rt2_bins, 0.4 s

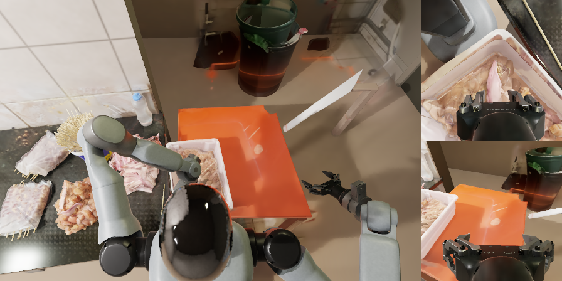R 298 -459 237, 74 33 -59, 38 -92 -3, 102. L 307 55 29, 0 0 -100, 53 85 0, 47. Camera -91 -23 1201, 51 -1 -86, -3 -100 0

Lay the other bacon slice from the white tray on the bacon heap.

0 128 128 128 128 128 128 0 125 127 125 128 128 127 137
